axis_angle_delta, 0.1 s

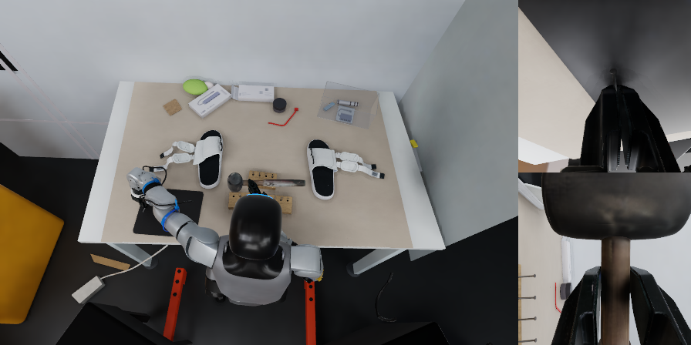R 272 44 134, 84 53 10, -9 -5 100, 20. L 190 437 16, -23 9 -97, -36 -93 0, 1. Camera -175 -16 1037, 48 3 -88, 10 -99 2

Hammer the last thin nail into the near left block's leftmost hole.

right position: 0.5 0.6 0.2; rotation: 0.51 -0.85 0.09 1.7; gripper: 0.0
left position: 0.0 -0.2 1.0; rotation: 0.71 -0.23 -0.67 2.3; gripper: 0.0
